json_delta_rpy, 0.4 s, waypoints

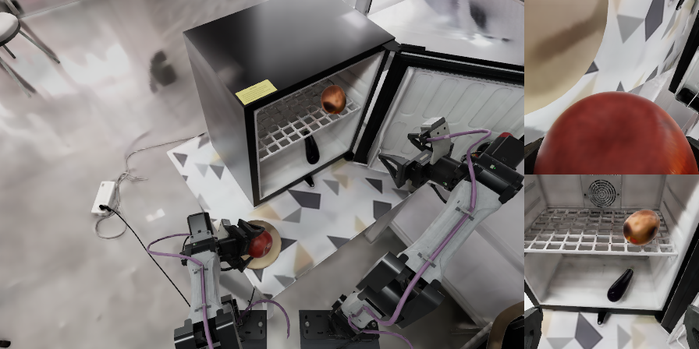R 321 -254 402, 77 56 -30, 59 -81 -1, 90. L 205 73 118, 39 -71 -59, 59 -29 75, 79. Camera -94 37 962, 53 2 -85, 0 -100 -2

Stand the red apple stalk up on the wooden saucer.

{"right": {"position": {"x": 0.2, "y": 0.0, "z": -0.1}, "rotation": {"roll": 0.1, "pitch": 0.0, "yaw": 0.0}}, "left": {"position": {"x": 4.0, "y": 44.6, "z": 22.8}, "rotation": {"roll": -29.4, "pitch": 17.7, "yaw": 10.4}, "grip": 0.80}}
